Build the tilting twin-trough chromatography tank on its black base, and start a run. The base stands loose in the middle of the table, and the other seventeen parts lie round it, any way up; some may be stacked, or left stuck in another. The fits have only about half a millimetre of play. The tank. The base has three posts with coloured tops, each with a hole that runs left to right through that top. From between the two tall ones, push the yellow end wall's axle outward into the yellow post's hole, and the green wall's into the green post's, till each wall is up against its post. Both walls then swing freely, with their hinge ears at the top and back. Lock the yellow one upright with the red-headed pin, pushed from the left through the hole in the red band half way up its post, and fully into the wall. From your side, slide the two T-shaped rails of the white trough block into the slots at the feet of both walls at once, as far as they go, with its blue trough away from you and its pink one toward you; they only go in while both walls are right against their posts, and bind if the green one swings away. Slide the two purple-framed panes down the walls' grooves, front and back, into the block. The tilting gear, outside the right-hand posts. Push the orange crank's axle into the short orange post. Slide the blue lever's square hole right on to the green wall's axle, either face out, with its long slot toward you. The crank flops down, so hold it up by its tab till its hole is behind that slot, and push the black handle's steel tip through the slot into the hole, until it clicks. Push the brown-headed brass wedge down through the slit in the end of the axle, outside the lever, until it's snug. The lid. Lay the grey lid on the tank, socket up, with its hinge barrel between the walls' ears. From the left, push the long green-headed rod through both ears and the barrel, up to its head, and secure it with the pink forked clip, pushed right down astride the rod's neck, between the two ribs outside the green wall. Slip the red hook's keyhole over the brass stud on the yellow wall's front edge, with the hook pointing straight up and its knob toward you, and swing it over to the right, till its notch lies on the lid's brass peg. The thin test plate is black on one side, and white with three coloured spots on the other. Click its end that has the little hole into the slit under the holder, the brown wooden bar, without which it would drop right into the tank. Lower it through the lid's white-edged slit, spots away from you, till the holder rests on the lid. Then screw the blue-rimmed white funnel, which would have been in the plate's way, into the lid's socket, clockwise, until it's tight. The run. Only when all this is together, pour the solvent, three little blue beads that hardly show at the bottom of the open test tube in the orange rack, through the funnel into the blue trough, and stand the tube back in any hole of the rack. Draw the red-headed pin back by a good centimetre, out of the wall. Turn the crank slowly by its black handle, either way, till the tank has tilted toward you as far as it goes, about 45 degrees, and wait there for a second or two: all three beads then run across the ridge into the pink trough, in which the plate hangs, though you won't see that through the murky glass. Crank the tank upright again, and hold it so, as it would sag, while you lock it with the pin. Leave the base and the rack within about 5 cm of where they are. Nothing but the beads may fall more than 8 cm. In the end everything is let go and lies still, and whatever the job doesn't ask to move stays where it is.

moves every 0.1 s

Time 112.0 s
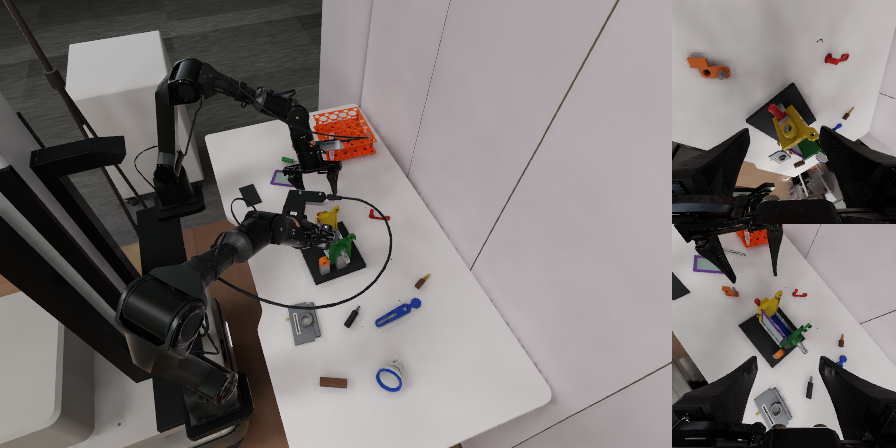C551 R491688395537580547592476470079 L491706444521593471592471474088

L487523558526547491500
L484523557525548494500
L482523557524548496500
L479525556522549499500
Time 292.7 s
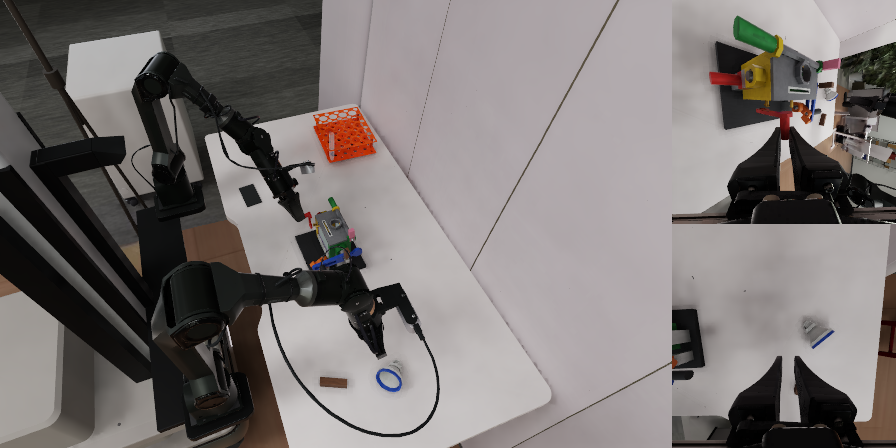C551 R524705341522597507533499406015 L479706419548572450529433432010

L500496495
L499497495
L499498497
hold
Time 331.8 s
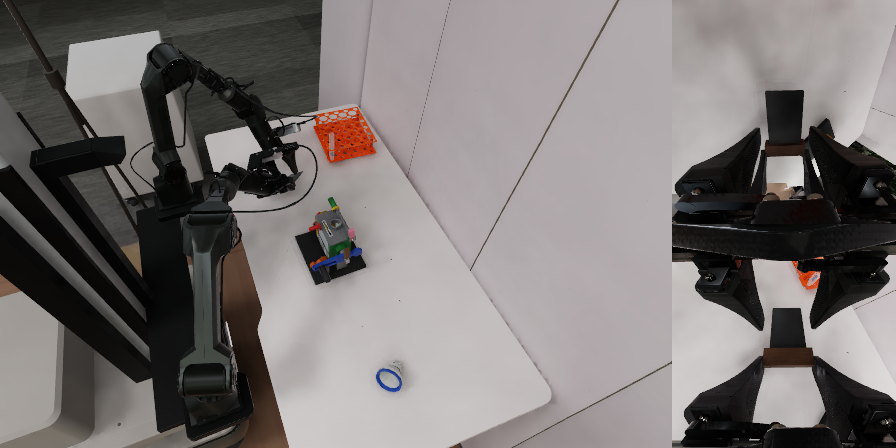C551 R464721466551570550586452480061 L465720476540587470587454480060

L499498500
L499499499
hold
hold
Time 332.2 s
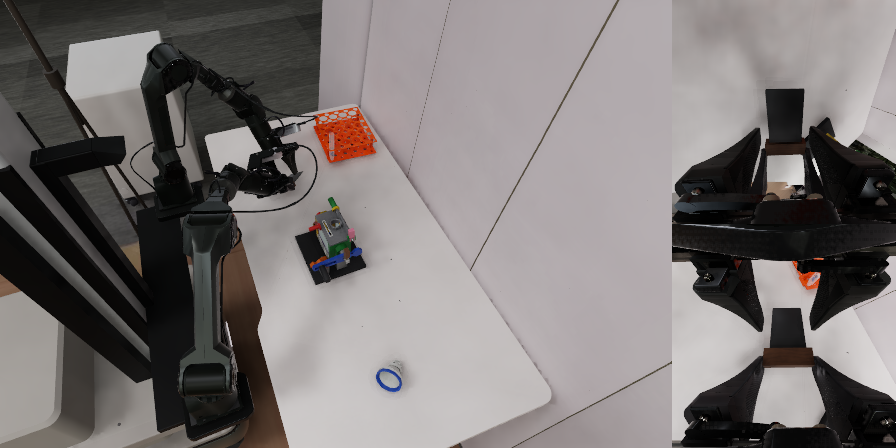C551 R464721466551570550586452480061 L465720476539587470587454480060

hold
hold
hold
hold
R518488490490492489490 L501503514513510499500
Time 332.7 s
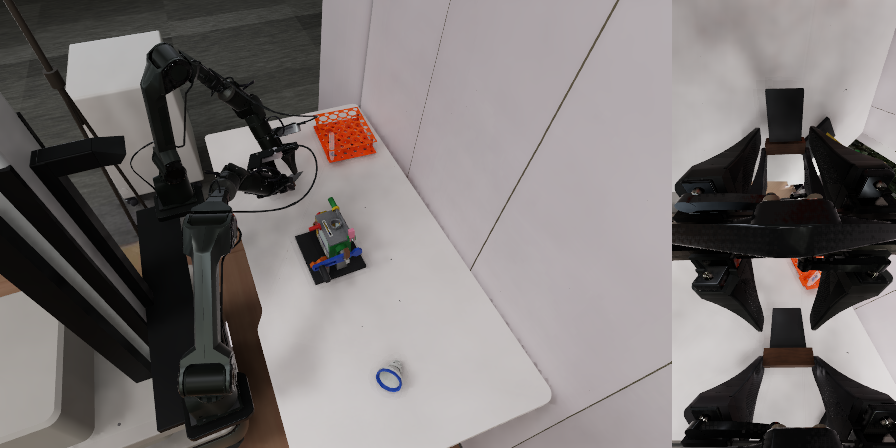C551 R464721466551570550585451481061 L465720476539587470586454479060

R537475480480485477490 L502506527526520499500
R551463469472479468490 L505507539536527498500
R557456463468478465490 L509506544540531497500
R555452458466479466490 L514502544540532496500
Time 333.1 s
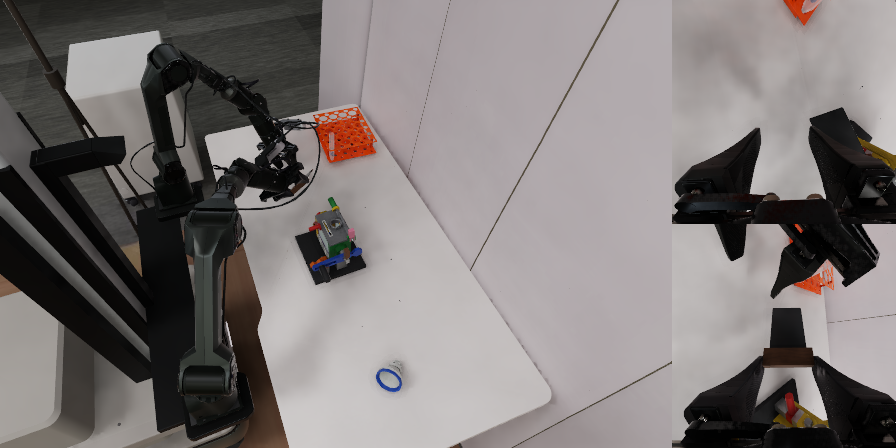C551 R477711459561566545566427517061 L465722487535593490574466442060

R552451455464479468490 L518498542540534496500
R543445452466478473490 L522494539539534497500
R537440451467477477490 L526492537538534497500
R518433457475473483490 L531488532538535497500
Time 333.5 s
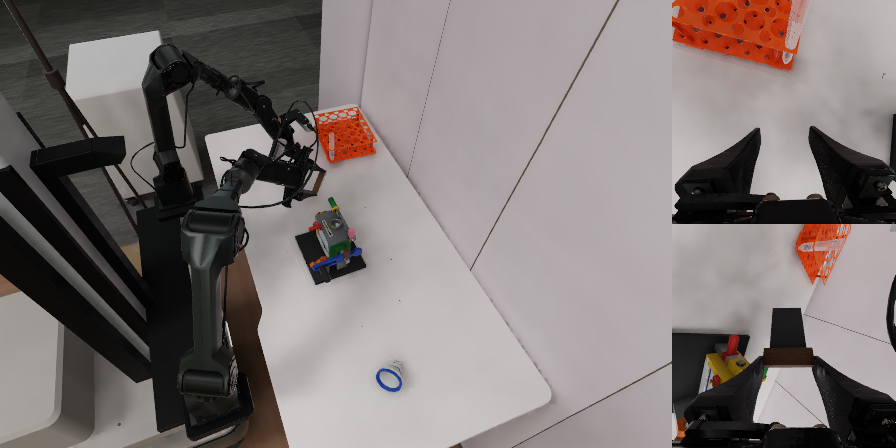C551 R490693445568561540533425558061 L471719499540590515545496411060

R502429463481469489490 L535485528538536496500
R485433468486462490490 L540481521537536495500
R475437474488456490490 L542479516537536495500
R483463469481458486490 L545477508536536494500
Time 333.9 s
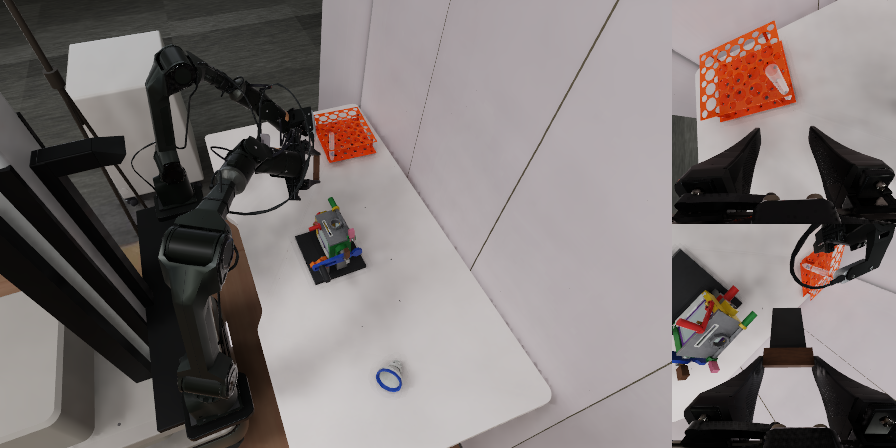C551 R488673435559561553501434575061 L481714506551581530512528405060

R494487463474463482490 L547476502536537494500
R513521454465475483490 L548475493535537494500
R523543449460485486490 L548474487535537493500
R524548456466495492490 L547474479534538492500
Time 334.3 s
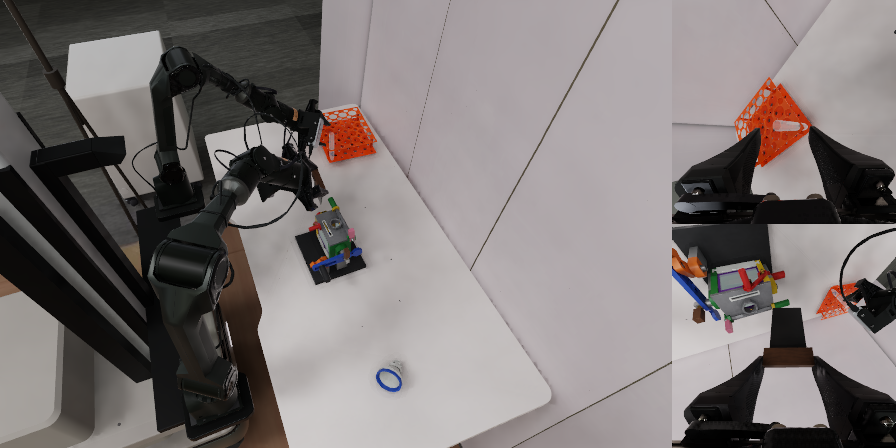C551 R491675419553570549462468587061 L496705506571563533475565428060

R520545464474500497490 L546475472533538492500
R511531480485501500490 L543477462532539491500
R505519489492501500490 L541479455532540491500
R501510494495500500490 L536481448531540490500
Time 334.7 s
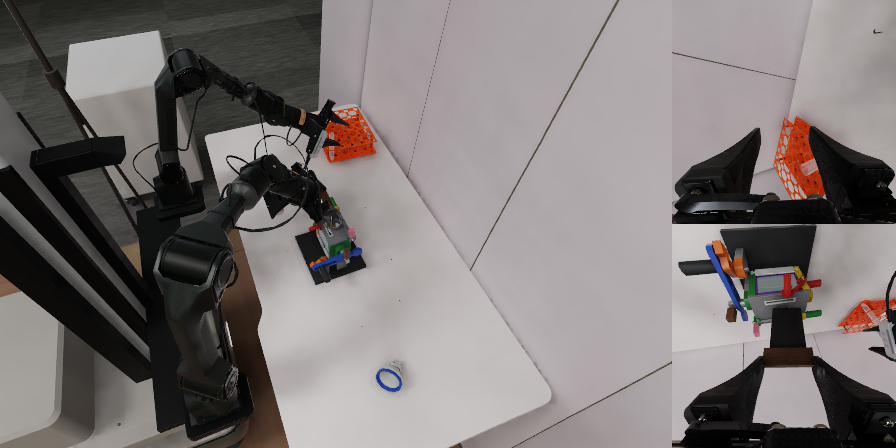C551 R495682413554575538461482591061 L509698496586547518459587471060

R500507496497501501490 L532483443530541489500
R499507496497501501490 L526487436529542489500
R499507496497501501490 L521491432528542488500
R499506496 L512495427526543488500
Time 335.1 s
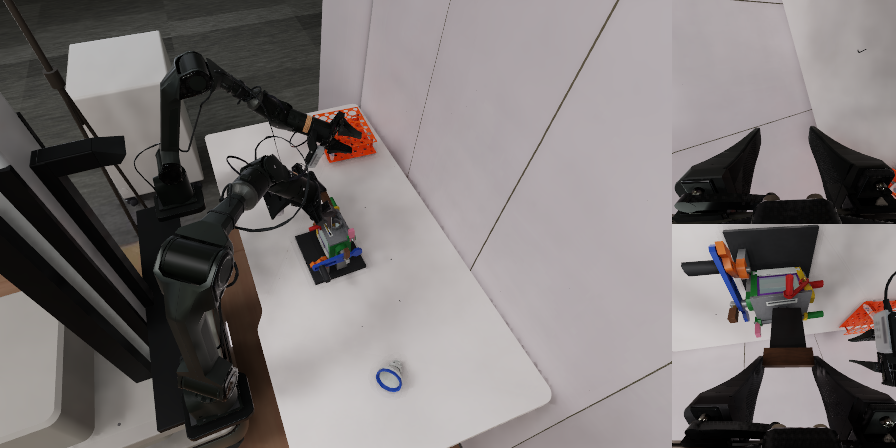C551 R495683413555575537462484591061 L518693478593535490467592519060

R499505497 L505499424524544488500
R499503498 L496503422522545487500
R499502499 L489507421521545487500
L479512421519546487500
